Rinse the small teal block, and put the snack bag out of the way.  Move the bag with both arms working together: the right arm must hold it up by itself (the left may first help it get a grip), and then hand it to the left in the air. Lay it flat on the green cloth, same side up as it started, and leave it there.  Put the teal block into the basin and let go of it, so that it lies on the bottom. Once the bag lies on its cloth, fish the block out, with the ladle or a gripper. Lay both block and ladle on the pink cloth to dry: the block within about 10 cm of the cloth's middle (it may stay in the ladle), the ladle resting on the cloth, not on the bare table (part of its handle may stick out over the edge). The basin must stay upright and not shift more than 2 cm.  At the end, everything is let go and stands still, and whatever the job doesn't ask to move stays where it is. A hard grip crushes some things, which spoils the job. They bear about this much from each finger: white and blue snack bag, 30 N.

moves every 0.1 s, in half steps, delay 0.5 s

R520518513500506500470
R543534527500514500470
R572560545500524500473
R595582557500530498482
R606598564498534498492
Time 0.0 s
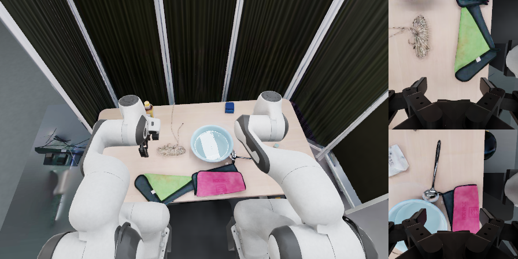C557 R567724374500600497503497400085e568635259 L443724371501600498503497400085e444636254

R608606565495534497500
R606606568495536497500
R607602572495536497500
R608598577495536497500
R610596579495536497500
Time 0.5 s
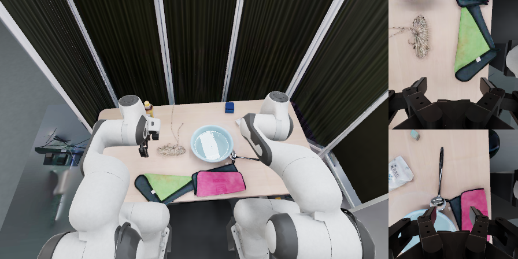C557 R578731381498600500490500401055e568633267 L443724371501600498503497400085e444636254

R611598581495536497500
R611600581495536497500
R609602581496536499500
R607602582496536501500
R600598579498534500500
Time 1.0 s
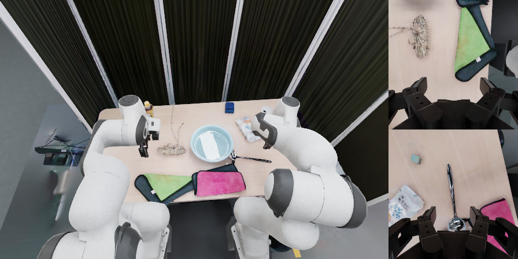C557 R598747392498600501467500406055e571629290 L443724371501600498503497400085e444636254

R596592575498532500500
R577580564498528498500
R564568556498522500500
R541546540500516500500
R523530529500510500500
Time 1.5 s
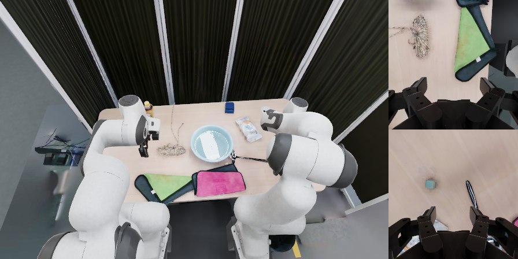C557 R616761403500600501449500414055e577631313 L443724371501600498503497400085e444636254

R511516516500506500500
R504510512
R501508508
R501510506
R501510506
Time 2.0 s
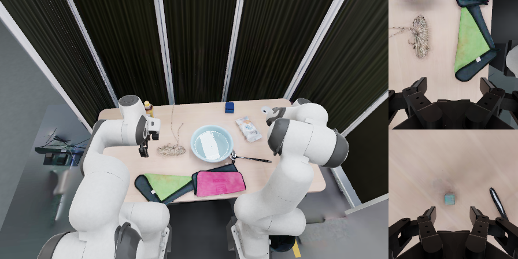C557 R628772411500600500438500421055e583638329 L443724371501600498503497400085e444636254

R501510506
R501510506
R501510506
R501508504
R501508504
R501506504
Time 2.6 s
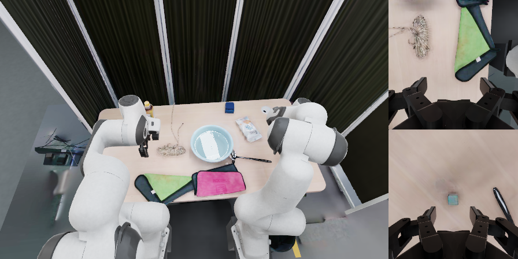C557 R629773412500600500437500422055e583639331 L443724371501600498503497400085e444636254

R500502502
R500502502
hold
hold
R496526503
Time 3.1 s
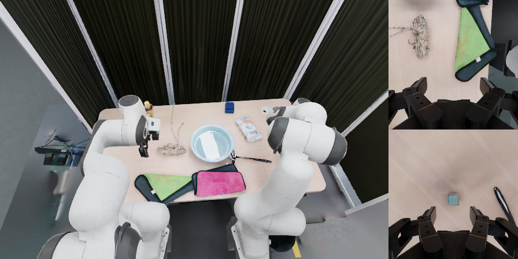C557 R629774413500600500437500423055e583640332 L443724371501600498503497400085e444636254

R494550503
R494576501
R492592501
R494590499
R496580501
R500558502
R503542506
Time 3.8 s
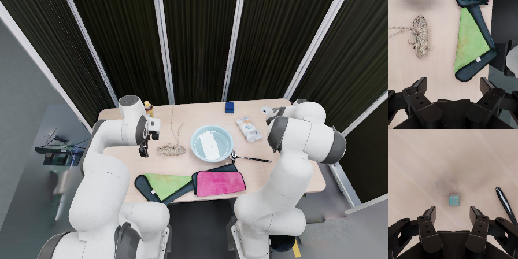C557 R629777413500600500436500423055e584641334 L443724371501600498503497400085e444636254

R503524508
R503514508
R501506506
R501502504
R501502504502496502460
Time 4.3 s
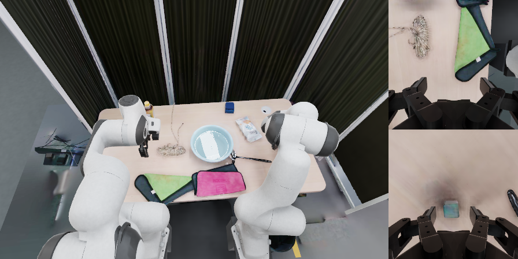C557 R628792412500600499435499424055e586647342 L443724371501600498503497400085e444636254

R500500502502496502460
R500500502502496502460
R500500502502496502460
R498500502502496502466
R498500502502496500476
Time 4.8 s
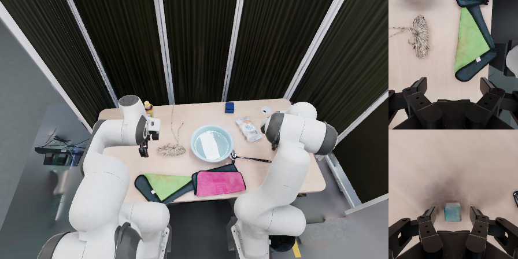C557 R628794413500600499435500424052e587649344 L443724371501600498503497400085e444636254

R498502502502494500477
R498502502502496500477
R498502500500496502477
hold
hold
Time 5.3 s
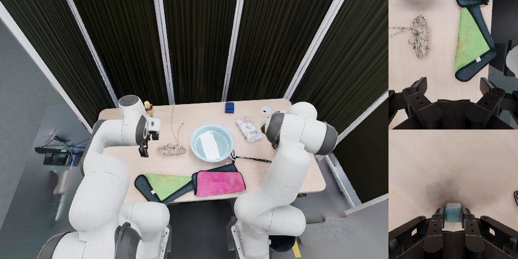C557 R628794413500600499435500424023e587649344 L443724371501600498503497400085e444636254

hold
hold
hold
hold
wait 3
R494468499
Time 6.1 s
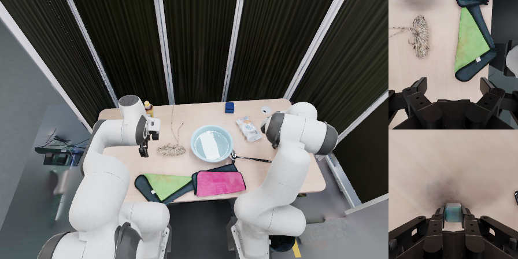C557 R628794413500600500435500424023e587649344 L443724371501600498503497400085e444636254

R488436498
R465396498500496500490
R442362495500492498490
R407352489500484498490
R380358475499480496490
R360380464499476496490
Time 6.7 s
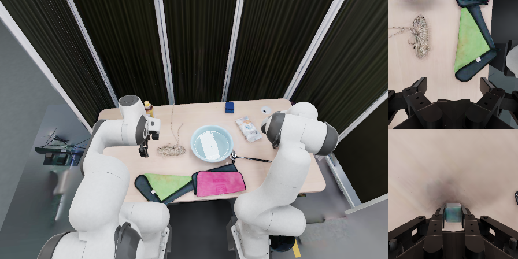C557 R628794413499600500436500423023e586647342 L443724371501600498503497400085e444636254

R353400457497476496490
R347424454497476496490
R347440456497476494490
R347460456499476494490
R345474459499476494490
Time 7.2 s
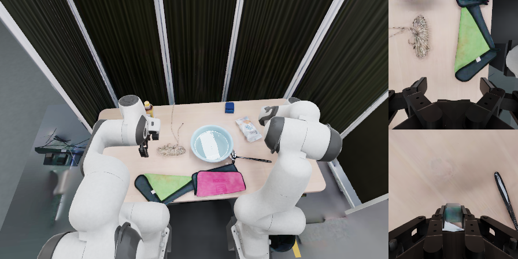C557 R613772417498600501445500416023e580639331 L443724371501600498503497400085e444636254

R348482460499478494490
R350484462499478494490
R354484465501478494490
R355484469501478494490
R357484469501478494490
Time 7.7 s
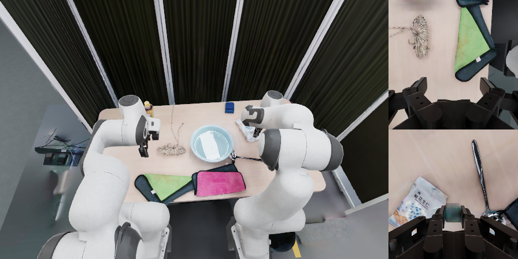C557 R586763415498600500460499408023e572633320 L443724371501600498503497400085e444636254

R359484470501478494490
R364502474501478494490
R367518481501478494490
R397562491501484494490
R425604500501490494490
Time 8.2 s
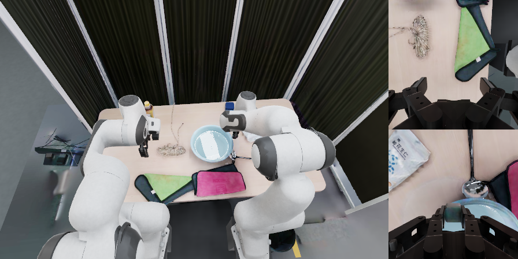C557 R554762413497600500476499403023e566632317 L443724371501600498503497400085e444636254

R463634508503496493490
R489648510
R500632512
R504608513
R503570516
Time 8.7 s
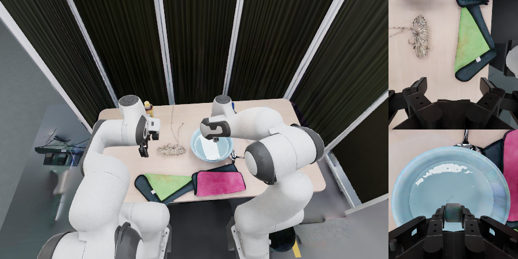C557 R526766407498600499492499400023e560634321 L443724371501600498503497400085e444636254

R499542516
R498516514506500497490
R498502512506500497490
R500496510506500497490
R499496508506500497490
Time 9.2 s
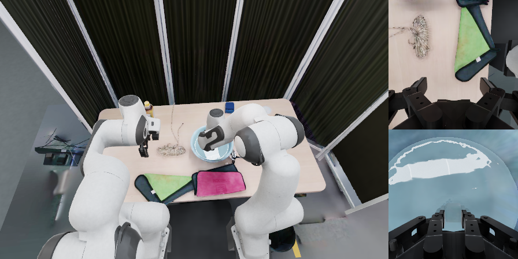C557 R525790407499600498493497400024e557641336 L443724371501600498503497400085e444636254

R501496508505500495490
R501496506505500495490
R501496506505500495490
R503498506505502495490
R503498506505502495490
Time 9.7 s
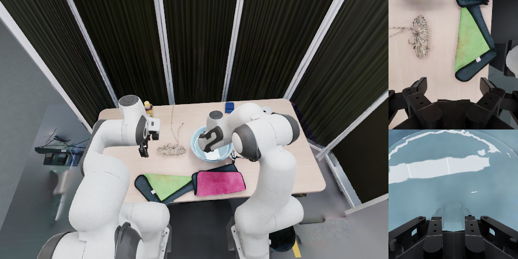C557 R525793408498600498492498400024e556644340 L443724371501600498503497400085e444636254

R503498506505502495490
R503498506505502495490
R503498506506500497490
R501498504
R503498504
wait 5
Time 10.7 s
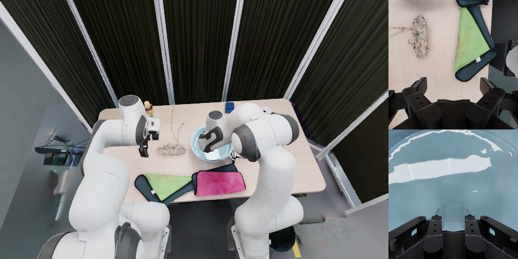C557 R524793408499600499492499400024e556644340 L443724371501600498503497400085e444636254

hold
R499500496
R499500494
R501500494
R503500495
R503500495
R503498495
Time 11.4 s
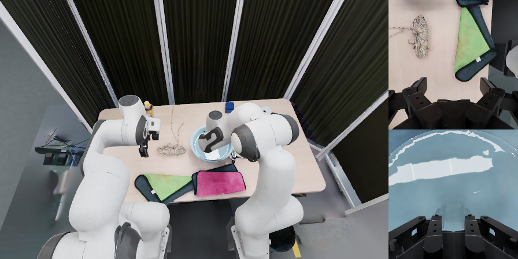C557 R525792409500600500493500400024e556644339 L443724371501600498503497400085e444636254

R501498496
R501498496
R501498496500500500521
R501498496500500500521
R501498496500502500521
R501498496500502500514
R501498496500500500506
R501498496
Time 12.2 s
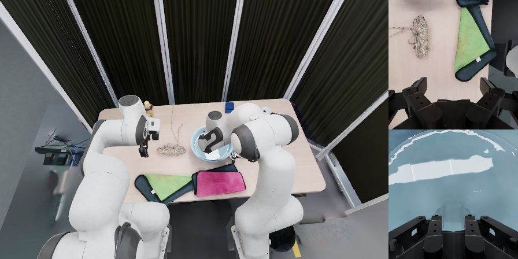C557 R524792409500600500493500400024e555644339 L443724371501600498503497400085e444636254

R502498498
R502498498
R502498498
R502498498
R502498498
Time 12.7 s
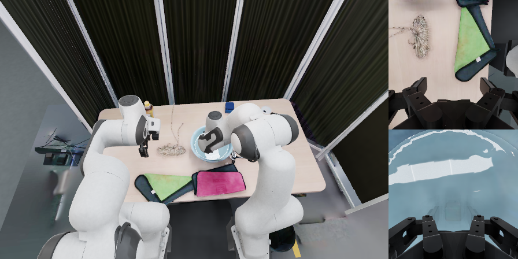C557 R524793409500600500492500400045e556643338 L443724371501600498503497400085e444636255

R502498498
R502466498
R502436498
R502392498 L531508513502494498500
R503356491 L561514528501490496500
R511336492494504501500 L603524548503482493500
R519328493492506503500 L632534563505478491500
R553354514487516508517 L648540573503474491500
R579384534482526513517 L653542578502474489500
R604430556477534518514 L653542580502472489500
R617468572473540521505 L651542582502472488500
R619494582471542523500 L651544582502470488500
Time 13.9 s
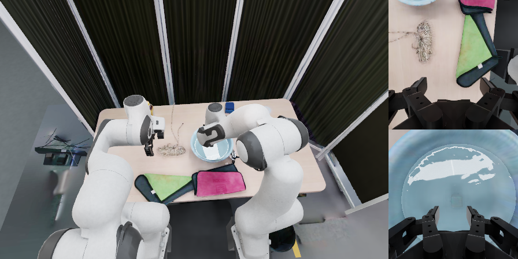C557 R525771411501600502490502401045e559637327 L453726374503600500510500400085e445635258

R612506589472544525500 L654544584502470486500
R605516594472544527500 L656544584502470486500
R601518597470546529500 L658544583502470486500
R597526599471548531500 L658544583502470486500
R598530601471550531500 L660544583502472486500
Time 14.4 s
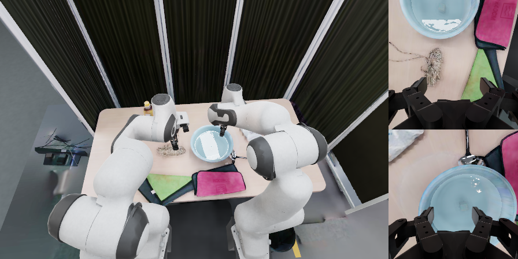C557 R545755419493600493467491406062e565634322 L480732386508600506525503403085e447630274

R596542602471554531500 L658546583502472488500
R592550602469556532500 L656546586502472488500
R585560599469558533500 L658546587502472488500
R581566598469558533500 L660548587502472488500
R574564593473554533500 L660548587502472488500
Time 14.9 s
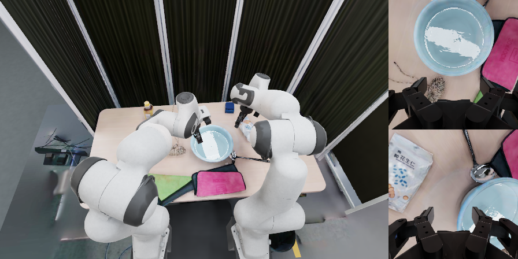C557 R569758433476596484441472424062e572643338 L507738399514598511542504409085e452629294

R569560588475550533500 L662548587504472485500
R553548578480542528500 L663548589504472485500
R544536572484534525500 L661550591504472487500
R521516555489522520500 L659558591504472489500
R503500542495510517500 L657566590506474489500
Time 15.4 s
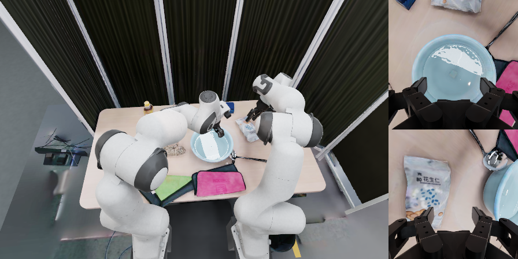C557 R587768445457588481425454454062e583658353 L531743410517597516555504417085e457633314

R491488532500504514500 L644590584505478491500
R488482524502502512500 L633610579505480491500
R487480520502500512500 L604626568505486493500
R486480516502500512500 L583636559505492495500
R486484514502500512500 L561620549506494497500
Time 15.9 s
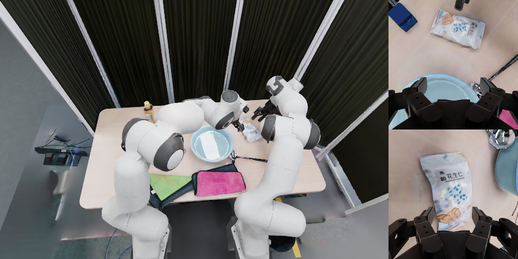C557 R599779453445582483421442479062e593676363 L558750422521596521569501427085e468645333

R488486514502500512500 L550600542506496497500
R486486512500500512500 L538560534506498497500
R488486512500500512500 L529528530506498497500
R488486514502500512500 L522506525506498497500
R488486514502500512500 L518496521508498497500
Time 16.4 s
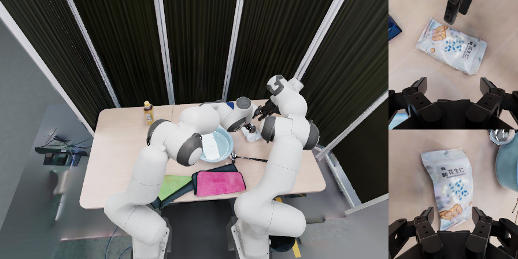C557 R599779455444581483421442480062e593679364 L576770430521595523575499433085e482663344

R488486514502500512500 L515496516506498497500
R488486514502500512500 L512500512
R488488514502500512500 L512502510
R488488514502500512500 L510504511
R488488514502500512500 L510504511
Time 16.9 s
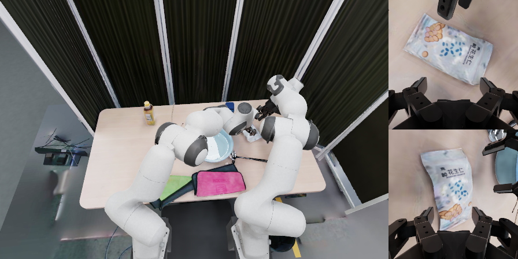C557 R599778455444581483421441480062e593679364 L580780433522595523575499434085e487673348

R488486514502500512500 L510504511
R488486514502500512500 L510504511
R492488511502500510500 L510504511
R497492509501500508500 L510504509
R501496506 L509504507
R501498504 L507502505
L505502503
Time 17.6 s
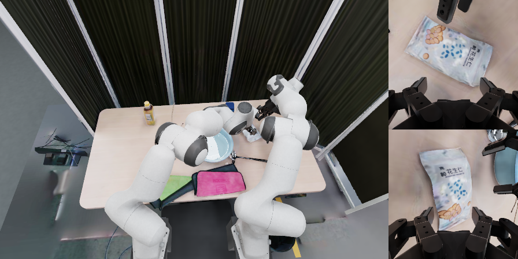C557 R598778456442580483423440480062e594679364 L580780433522595524575499434085e487673348

R498496502 L503500504
R498496502 L503500504
R500496500
hold
hold
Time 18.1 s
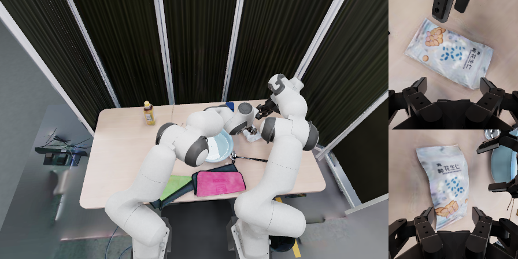C557 R598777457441579483424438480062e594681365 L581780434522594525576499434085e488674348

R502508502499500508500 L506530501
R504516501498500512500 L510554498
R507520503498500512500 L510556498
R509530505498500514500 L508560499
R507534507499498516500 L507552503
R505532507499498516500 L505544505
R504534510499498516500 L503536506
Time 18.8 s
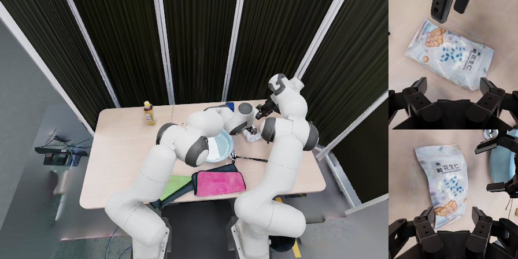C557 R597777457438577483426436480062e596683365 L581782434522594525576500435085e488675349

R504530510498498514500 L503528506
R502526510500498512500 L503520506
R500522510501500506500 L501518506
R495518509 L501520504
R495512507 L500520502
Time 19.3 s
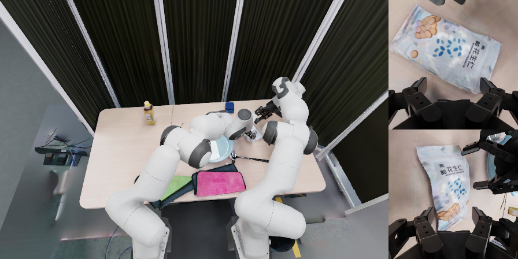C557 R598783456431570480432428483062e600693366 L582793433522594525576499434085e491681350

R491506506 L498524502
R488504504 L498526502
R491502506 L496524503
R492502503 L494522503
R494504503 L492520503
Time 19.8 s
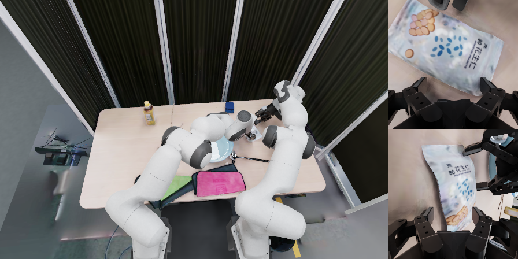C557 R598788456428566480436425483062e602701367 L583795434523594525575499434085e492684350

R494504503 L492516503
R494504503 L492514503
R494504503 L494510501
R494504503 L496506501
R494504503 L496504501
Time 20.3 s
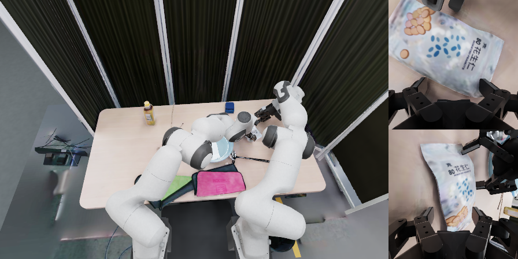C557 R598787456427566480437425483062e602702367 L583797434523594526575499434085e492685350

R496504503 L496504501
L496504501
L496504499
R502496498 L496504501
R504496497 L496504501
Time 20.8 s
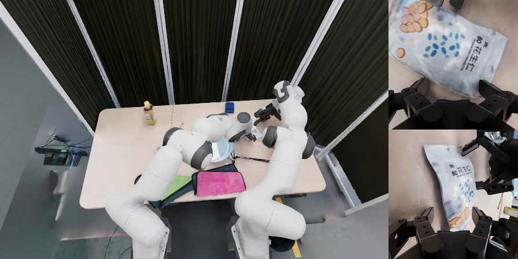C557 R597788456428566480436425483062e601702367 L583798434523594526576499435085e492686351

R504496497 L496504499
R504496497 L496504501
R504496497 L496504501
R504496497 L496504499
R504496497 L496504499
R504496497 L496504501
R502496498 L496504499
R501496496 L496504501
R501496496 L496504501
R501496496 L496504501
R502496498 L496504499
R502498498 L496504501
L496504499
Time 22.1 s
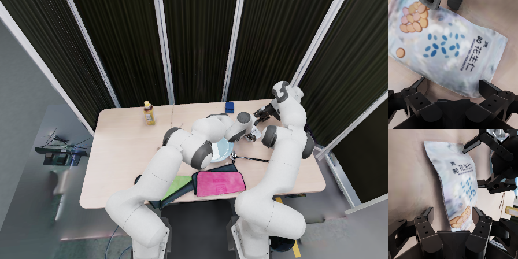C557 R597788457428566480436425483062e601702367 L583798434523594526576499435085e492686351

L496504501
L496504501
R495498495 L496504499
R489498492 L496502499
R476496488 L496502499
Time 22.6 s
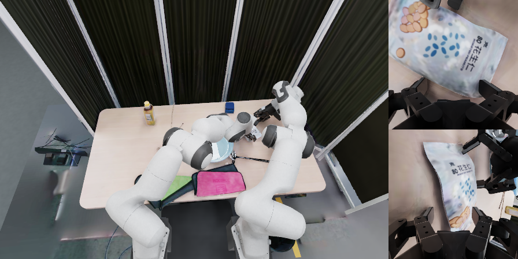C557 R597788457428566480436425483062e601700367 L583798434523594526576499435085e492686351

R465492484 L496502499
R460486480503490506500 L496502499
R458480477504482512500 L496500499
R466478479505476517490 L496498499
R472478480505474519490 L496494499
R472480480504474522493 L496492499
R473482484504474522500 L496490499
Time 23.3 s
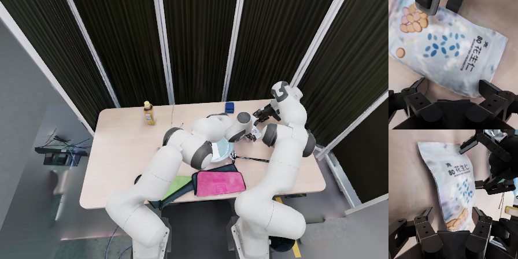C557 R594788455428566480436425483062e600697367 L583798434523594526576499435085e492686351

R478490487501478518500 L498490498
R478502487501480516500 L498490498
R484512490502482512500 L498490498
R490516491502482512500 L498488498
R495518493501486508489 L498488498
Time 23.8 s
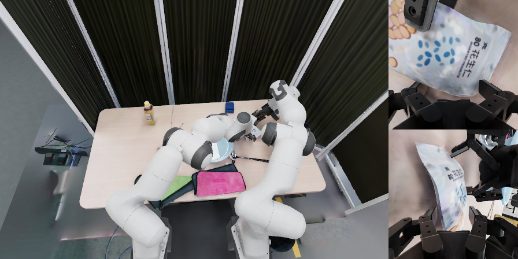C557 R589784453425561475445421472052e599696367 L582798434523594526576500435085e492686351

R497520496501490506489 L498488498
R499520496501492504492 L498488498
R501514496498492502500 L497488496
R504508497498492502500 L497488496
R504506497500492502486 L497490496
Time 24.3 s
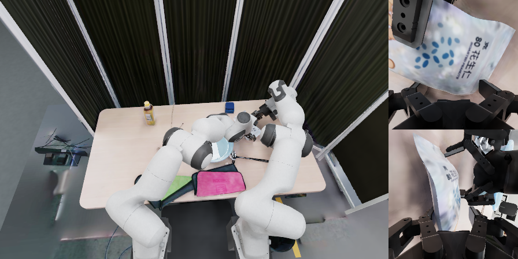C557 R585784451423556470453418467051e599700368 L582798434523594526576500435085e492686351

R504506499500494500486 L497490496
R504506497500494500489 L497490496
R504506497498494500500 L497490496
R504506497498494500500 L497488496
R504506497498494500500 L497490496
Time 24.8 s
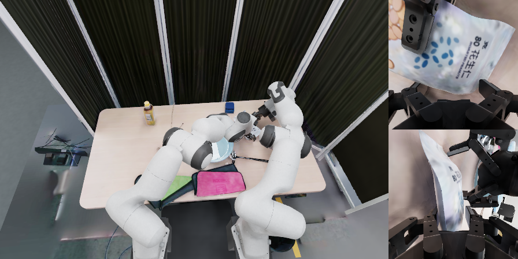C557 R584786451423555469455417466038e599703368 L583798434523594526576500435085e492686351

R504506497498494500500 L497490496
R504506497498494500500 L497490496
R506504497 L497488496
R506504499 L497490496
R506504499 L497490496
R506502499 L497490496
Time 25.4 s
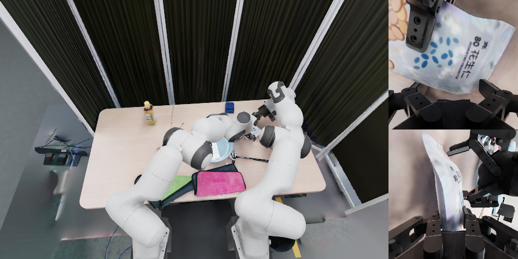C557 R584786451423555469455418466027e599703368 L583798434523594526576500435085e492686351

R508502499 L497490496
R508502499 L497490496
R508502499 L497490496
R508502499 L497490496
R508502499 L497490496
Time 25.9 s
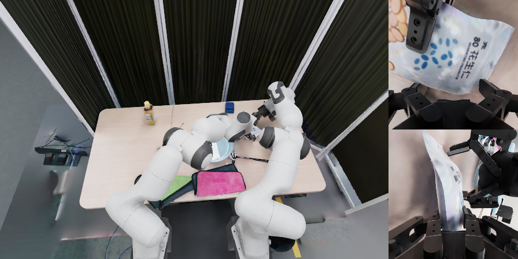C557 R584786451423554467456417466027e599706368 L583798434523594526576500435085e492686351

R508502499 L497490496
R506502499 L497490496
R506502499 L493456495
R506502499 L491424493
R506502499 L482378489498498498500
R506502499 L473334486495496495500
R506504499 L458302477483494481500
R502504502 L443290463473492470500
R503474508500510500500 L417308441459492462500
R506442511498520500500 L399332426455492459500
R506414509496532503500 L393358416452494455483
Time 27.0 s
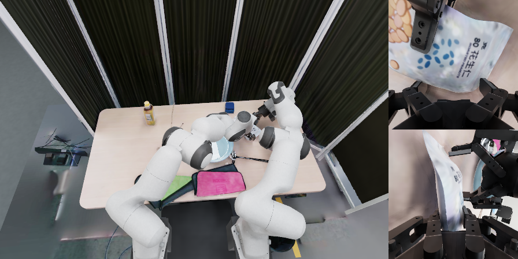C557 R584786450423554467456417466027e599706368 L582792435523594526577499436085e489680350

R503392504494538503500 L394374412452494453483
R495380472493546505500 L400394411454496455486
R487376443491550506500 L409408414456496457495
R478378414489554506500 L413420415458496454500
R469388386485554507500 L418428418458496452500
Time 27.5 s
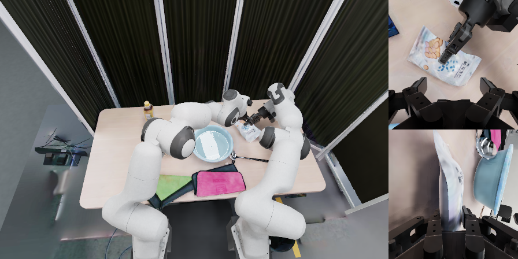C557 R584786449421552468456415471027e600701367 L573757435546588512579465449082e470662349

R458406355479554508500 L420436422460496454500
R446430333473554509500 L425440425462496456500
R442450323471554511500 L442448429469498462500
R443456327473554510500 L456456430476500467500
R453458352479550508500 L479470435487504480500
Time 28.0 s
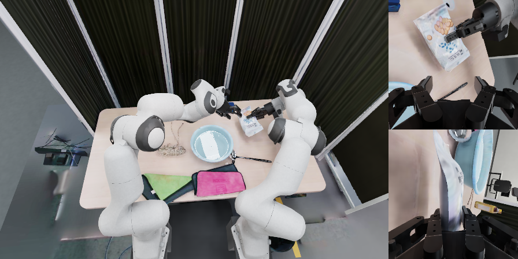C557 R585764449413549490453413483027e601676358 L556740430572569495565429473068e447652347

R470448389486546502500 L498480438494508489500
R488448437493534497500 L511488441499510494500
R499456470499524494500 L515490445501510496500
R507468493501516494500 L514490447501510496500
R509478505503512493500 L510492452502508498500
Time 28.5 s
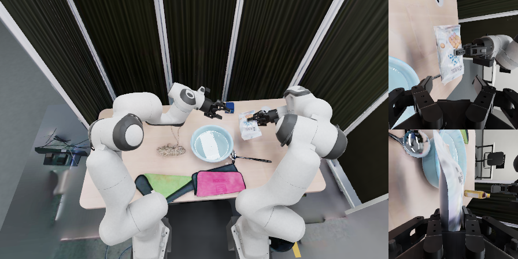C557 R577753426409541507459409508027e595650341 L542731427587548489547412494068e432650344

R512486510503512495500 L508492452502508498500
R512488510503510495500 L506494452502508498500
R512486510503510495500 L506494452504508497500
R512486512503510495500 L506494452504510497500
R512486512503510495500 L506494452504510497500
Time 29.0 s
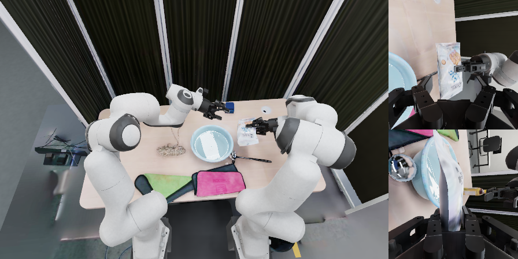C557 R574748416410542514461409516027e590640330 L542731426588546488546411495068e431650343

R512486512503510495500 L507494454502508498500
R512484512503510495500 L507494454502508498500
R512484512503510495500 L507494454502508498500
R510484509503508495500 L507494454502508498500
R507486507502506498500 L507494454502508498500
